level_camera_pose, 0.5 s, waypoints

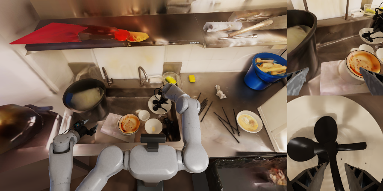R 135 1210 726, -14 98 17, 62 -5 78, 27. L -370 968 420, 35 56 75, 91 -1 -41, 78. Camera 1302, -2 83 55, 100 3 0
R534803432486598517562495578027 L408742355535556575591499459078

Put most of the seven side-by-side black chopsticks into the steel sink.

R547775426498597523594494533078
